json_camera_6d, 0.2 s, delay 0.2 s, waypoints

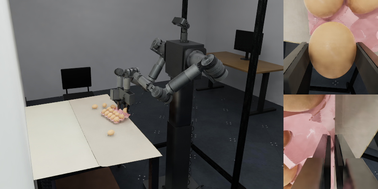R -189 114 2106, -5 99 10, 78 -2 62, 3. L -121 115 1970, -6 91 41, -58 -37 73, 39. Camera 876, 0 -94 -34
{"right": {"position": [-0.189, 0.114, 2.106], "rotation": [-0.618, -0.103, 0.779, 0.785, -0.024, 0.619], "gripper": 0.003}, "left": {"position": [-0.121, 0.115, 1.970], "rotation": [-0.812, 0.198, -0.549, -0.581, -0.366, 0.727], "gripper": 0.039}}

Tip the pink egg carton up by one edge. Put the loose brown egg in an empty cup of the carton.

{"right": {"position": [-0.189, 0.114, 2.106], "rotation": [-0.619, -0.106, 0.778, 0.783, -0.017, 0.621], "gripper": 0.000}, "left": {"position": [-0.123, 0.127, 1.974], "rotation": [-0.810, 0.194, -0.553, -0.583, -0.363, 0.727], "gripper": 0.032}}
